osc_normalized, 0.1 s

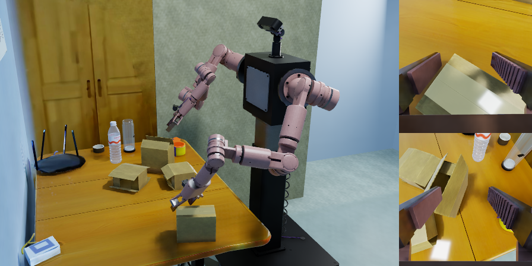R 407 -233 219, 60 -22 -77, -33 -94 1, 66. L 525 346 109, 18 -59 -79, -96 -29 0, 72. Camera 936 1676 911, -32 -88 -34, -94 34 0

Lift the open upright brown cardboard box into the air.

[-0.025, 0.067, -0.014, -0.004, 0.001, -0.177, -0.60, 0.004, -0.024, 0.102, 0.000, 0.000, 0.000, -0.80]
